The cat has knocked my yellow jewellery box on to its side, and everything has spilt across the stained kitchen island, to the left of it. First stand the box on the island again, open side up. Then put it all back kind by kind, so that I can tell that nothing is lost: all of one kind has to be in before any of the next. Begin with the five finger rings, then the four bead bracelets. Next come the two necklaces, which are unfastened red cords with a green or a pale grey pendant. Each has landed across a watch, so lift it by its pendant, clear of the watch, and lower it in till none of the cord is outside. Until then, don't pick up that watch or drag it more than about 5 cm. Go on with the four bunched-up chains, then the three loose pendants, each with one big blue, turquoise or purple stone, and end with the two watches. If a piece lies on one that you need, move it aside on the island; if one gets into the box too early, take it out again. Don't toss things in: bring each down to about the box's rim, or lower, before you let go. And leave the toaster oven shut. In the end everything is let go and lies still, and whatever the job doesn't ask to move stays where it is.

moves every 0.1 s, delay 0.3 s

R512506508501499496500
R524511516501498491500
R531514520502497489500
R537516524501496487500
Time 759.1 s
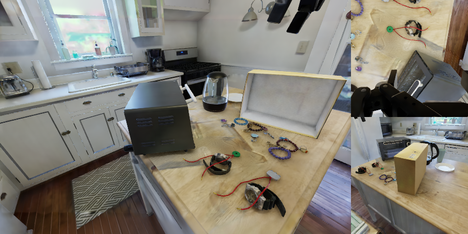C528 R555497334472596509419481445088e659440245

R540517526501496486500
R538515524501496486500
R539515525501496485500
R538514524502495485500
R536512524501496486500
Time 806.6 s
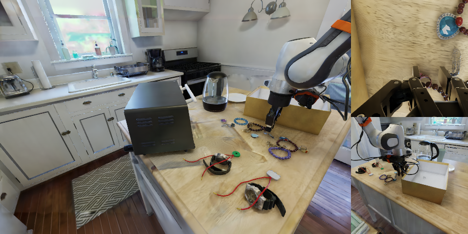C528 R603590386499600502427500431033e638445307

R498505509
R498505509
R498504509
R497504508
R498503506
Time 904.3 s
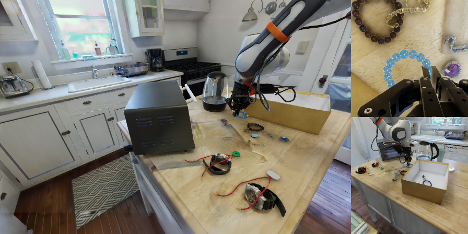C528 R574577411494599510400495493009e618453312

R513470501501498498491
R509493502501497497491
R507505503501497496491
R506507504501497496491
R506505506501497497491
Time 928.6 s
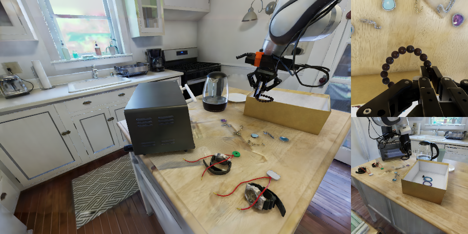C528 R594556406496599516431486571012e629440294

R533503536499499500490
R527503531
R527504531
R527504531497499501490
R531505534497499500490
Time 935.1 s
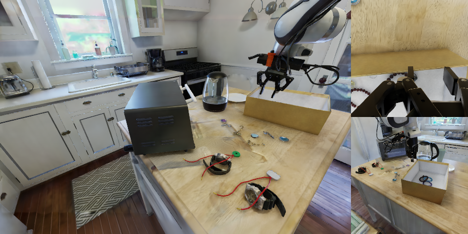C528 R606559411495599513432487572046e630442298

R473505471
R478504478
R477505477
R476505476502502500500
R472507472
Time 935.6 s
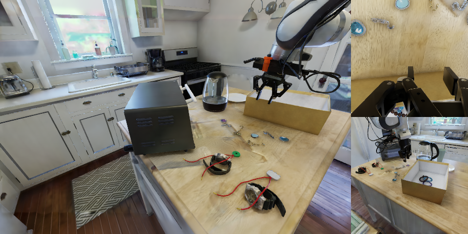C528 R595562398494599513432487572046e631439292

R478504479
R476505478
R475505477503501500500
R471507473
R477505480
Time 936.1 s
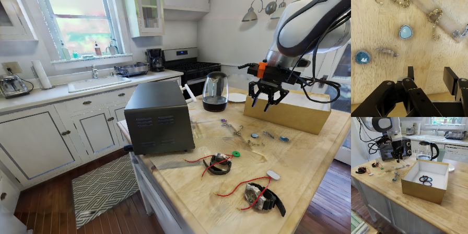C528 R586565388493599512433487573046e631438288

R476505478502501501500
R474505477
R470506474
R475504480
R474505479
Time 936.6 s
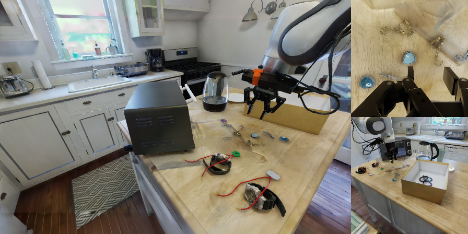C528 R578568378492599511433486573046e631438286

R473506477502501501500
R470507473
R475505480
R474507479502501501500
R473510479
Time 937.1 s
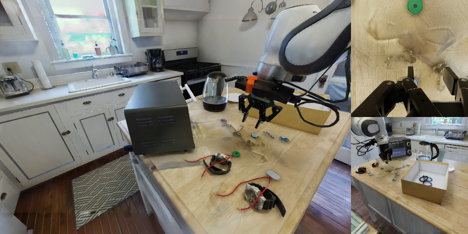C528 R569571368491599511433486573046e629437284

R469513475501501502500
R474512481
R479522487499501499500
R483529493497502497500
R484534496496502496500
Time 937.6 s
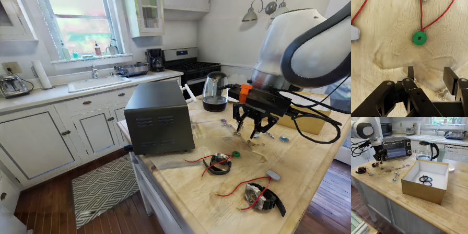C528 R560575357490599510433486573046e627437283

R482533499497502496500
R481527502498502497500
R482523505498502498500
R484520507498502498500
R486518508498502498500
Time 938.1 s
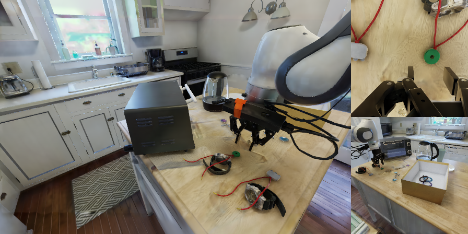C528 R558583351495600506432492573046e622439286

R487515508498502498500
R488514506498502498500
R489514505497502498500
R489511504497502498500
R489510505498502498500
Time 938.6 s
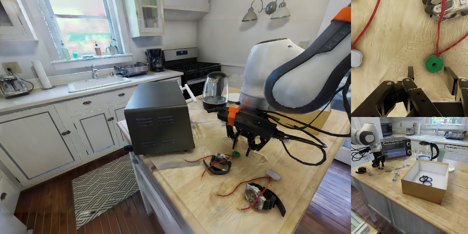C528 R557589351498600504432496574046e616442290

R489509505
R489508504
R490507504498501499500
R490506504
R490505504
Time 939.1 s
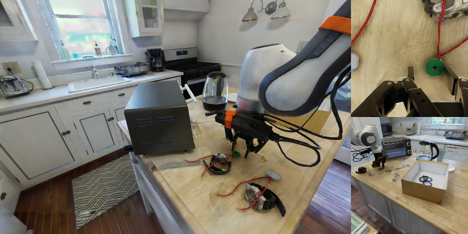C528 R556592351499600502433498574046e614443292

R490505504
R491505504
R492504503
R495503503
R498502502
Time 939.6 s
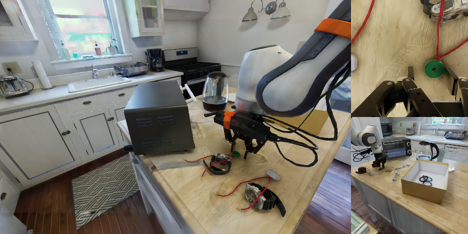C528 R555592351500600501433499574046e613444293

hold
hold
hold
hold
hold
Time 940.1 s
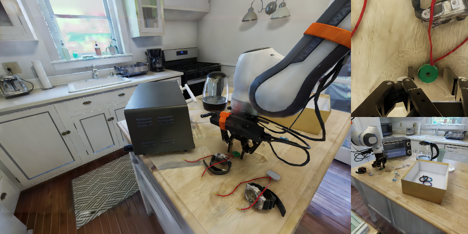C528 R554593352500600500433500574046e611445294

R501499499500500500460
R501499499500500500460
R501500499501500500460
R502498498500500500468
R502499498500500500473
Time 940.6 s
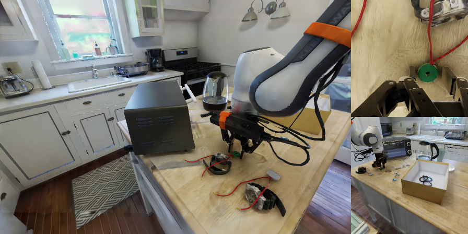C528 R554593352500600500434500575037e611445294

R502498498500500500473
R502498498500500500473
R502498498
R502498498
R502498498
R502498498
R501474499506500505490
R501450499511500510490
R501428499512499511490
R503414497510499509490
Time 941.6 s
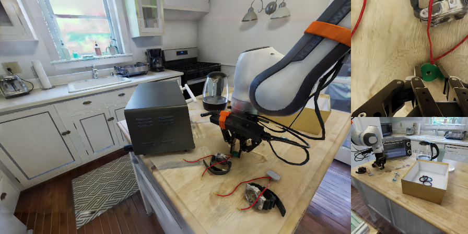C528 R554593352500600500434500575027e613444293

R505410496507499506490
R507410495505499503490
R508413496503499501490
R508416498
R505416501
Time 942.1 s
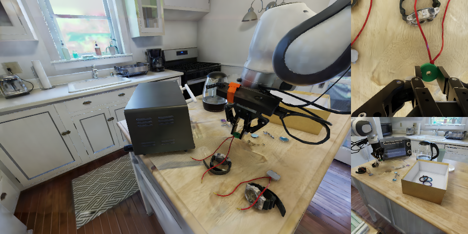C528 R552569353490599509435487575027e627437281

R503417503
R502418505503500499490
R502418505503500499490
R501443506503500499490
R501467507503500498490
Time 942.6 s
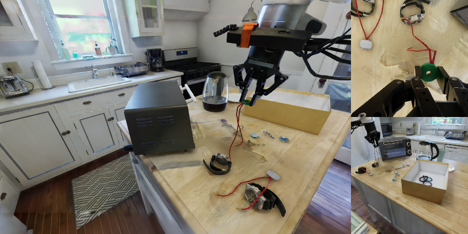C528 R553537351488599509435485574027e644435267

R501489507502500498490
R500499508502500498490
R500501509
R500500509
R499500508
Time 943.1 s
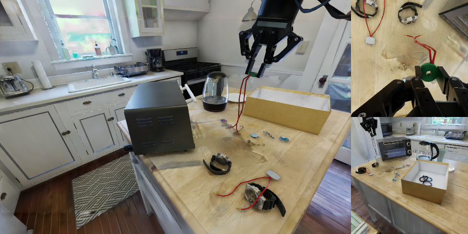C528 R554520350487599510435484574027e649435262

R498499506
R497499504
R497499503
R498499501
hold
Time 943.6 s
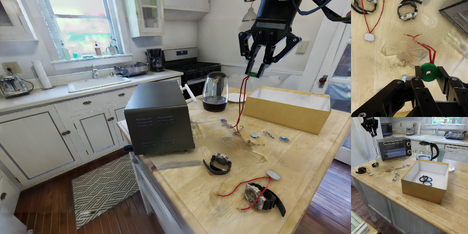C528 R554520352489599511434484574027e648435263

hold
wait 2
R510498510
R521495521501500499490
R530493531
R527494526
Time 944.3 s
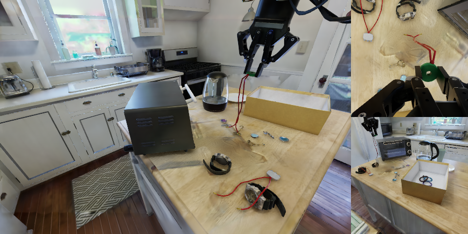C528 R554520352489599511434484574027e648435263

R529493526500499499490
R530493526
R534492530499498498490
R527494523499497498490
R528494524499497498490
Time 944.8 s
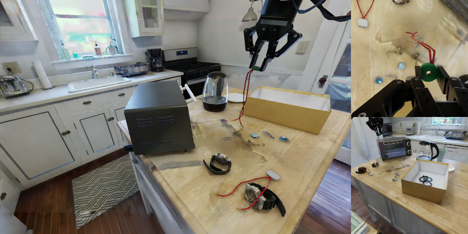C528 R562518362490598514437483575027e648435264

R529494526499497498490
R533494530498497497490
R528495524498497498490
R528495525498497498490
R529494526498497498490
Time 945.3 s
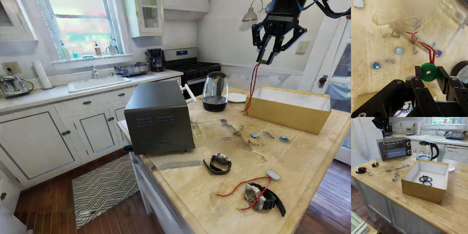C528 R573515373491598516437482576027e648435265

R533493530498498497490
R527495524498498498490
R528495525498497498490
R529495527498497498490
R533494531499497498490
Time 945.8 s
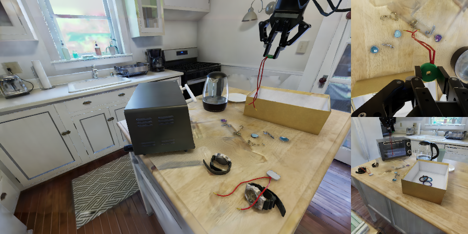C528 R582512383493598516438483576027e647435268

R527495524498497498490
R528496525498497498490
R529496526498497498490
R532496531498497498490
R526497524498498498490
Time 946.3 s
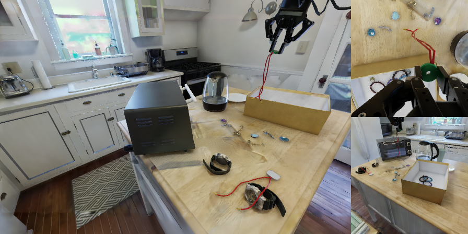C528 R593510393494598517438483576027e645435272

R527498525498498499490
R527499527497497499490
R531499531497497499490
R524500524497497500490
R523500526497498501490
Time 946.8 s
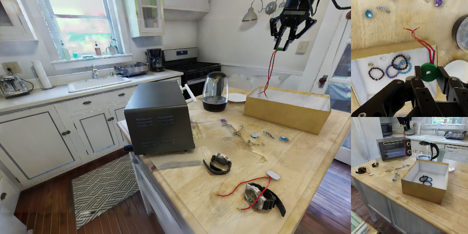C528 R603509403497598518438484577027e643435277

R523501527497497501490
R527500531497497501490
R522500524497497502490
R523501526497498502490
R524501528497498502490
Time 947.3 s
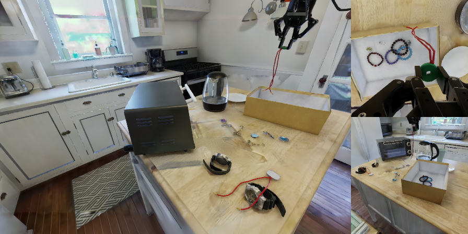C528 R614509414500598518438486577027e639437284

R527501532497498501490
R521500526498497501490
R520510525498497501490
R519518524498497502490
R521525526498497502490
